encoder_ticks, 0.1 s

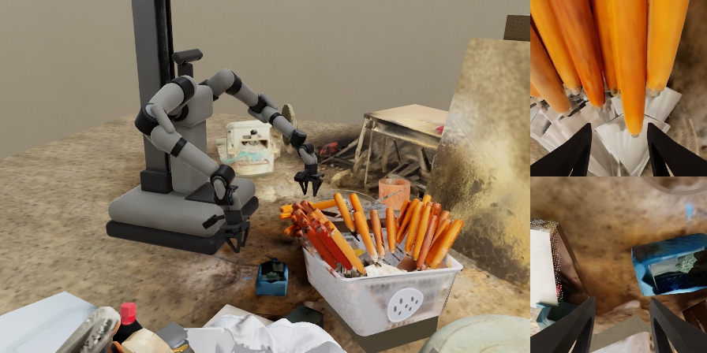R joints -43 76 -62 -97 -88 -44 -14, 356 -380 189, 18 0 -98, 1 100 0, 43. L joints -32 55 -50 -103 -24 17 -66, 442 211 164, 2 -10 -100, -97 26 -4, 45. Camera 897 -1664 941, -31 89 -34, 94 33 0
1559,2915,1341,941,1049,1547,1888,43,1679,2673,1482,877,1769,2240,1293,45

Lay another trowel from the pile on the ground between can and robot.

1559,2915,1341,941,1049,1547,1889,44,1690,2681,1492,888,1787,2243,1298,46
